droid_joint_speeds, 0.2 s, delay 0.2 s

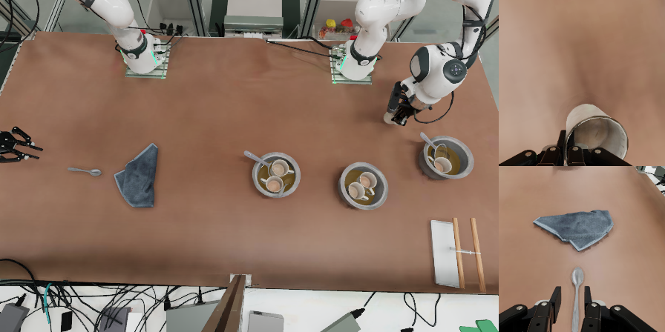R joints -52 35 18 -91 29 99 -131, 561 -758 189, 9 71 -70, 99 -11 2, 30. L joints 16 -8 3 -162 12 149 116, 321 638 87, -12 4 -99, -94 32 12, 7. Camera 881 24 1037, -32 -1 -95, -3 100 0

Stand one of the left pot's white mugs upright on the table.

[0.00, 0.00, 0.00, 0.00, 0.00, 0.00, 0.00, 0.66, 0.00, 0.11, 0.00, 0.02, 0.06, 0.08, -0.06, 1.00]
